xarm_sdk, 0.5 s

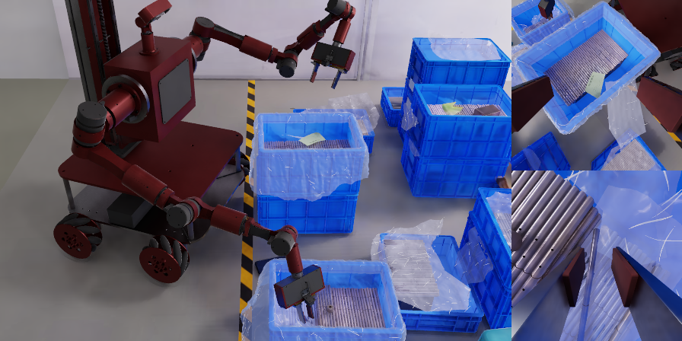R 726 -419 123, 32 -25 -91, -57 -82 2, 28. L 551 372 570, -17 -54 -83, -95 32 -1, 92. Camera 959 -1534 1463, -28 78 -56, 94 34 0
right.set_servo_cartesian([726.1, -419.2, 123.5, 178.8, -23.9, -34.5])
right.set_gripper_position(257)
left.set_servo_cartesian([550.7, 371.8, 570.1, -179.3, -34.3, -108.8])
left.set_gripper_position(850)

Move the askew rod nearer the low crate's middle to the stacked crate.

right.set_servo_cartesian([725.9, -419.4, 121.8, 180.1, -24.0, -38.8])
right.set_gripper_position(264)
left.set_servo_cartesian([550.4, 369.1, 569.8, -179.4, -34.3, -108.9])
